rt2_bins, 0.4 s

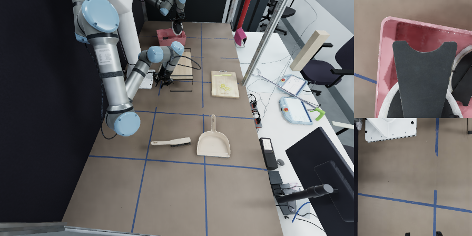R 258 -368 276, -43 -2 -90, 90 3 -43, 36. L 320 694 194, -15 33 -93, -91 -41 0, 41. Camera 438 -1128 1014, -4 56 -83, 100 7 -1

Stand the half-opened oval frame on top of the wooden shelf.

0 128 128 128 128 128 128 149 148 73 166 136 134 195 251
